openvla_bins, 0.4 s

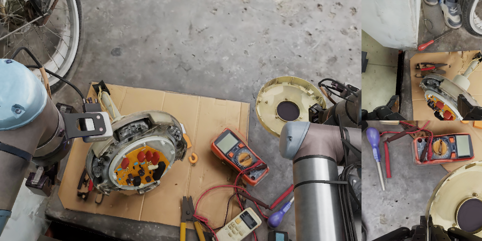R 366 33 910, -9 26 96, -57 -81 17, 4. L -219 70 624, -12 32 94, 23 -91 34, 88. Camera 1035, 0 -39 -92

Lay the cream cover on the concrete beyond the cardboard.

140 119 140 128 127 128 0 128 128 128 128 128 128 254
